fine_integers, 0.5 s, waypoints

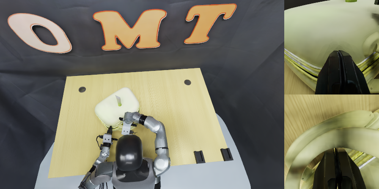R 298 44 88, 4 11 -99, 24 96 12, 0. L 278 152 119, 99 -17 -1, -17 -98 -12, 0. Camera -84 -29 1156, 50 -3 -86, -5 -100 1
29796,4380,8768,3751,30863,1849,0,27761,15187,11855,21925,-3241,21839,0

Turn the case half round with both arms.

29065,3348,8321,4245,31056,2495,0,30799,14365,11903,21729,-4128,21193,0
